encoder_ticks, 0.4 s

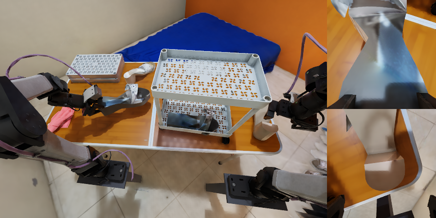R joints -18 81 62 -68 2 4, 232 -390 135, 5 -6 -100, -36 -93 3, 89. L joints 35 92 57 -64 46 102, 263 348 119, 33 -65 -68, -89 -45 0, 44. Camera -28 11 620, 50 10 -86, 11 -99 -5
1845,2964,2757,1278,2075,2090,89,2448,3100,2697,1324,2575,3213,44

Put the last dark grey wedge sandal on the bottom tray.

1845,2964,2757,1278,2075,2090,90,2436,3102,2717,1284,2592,3233,0
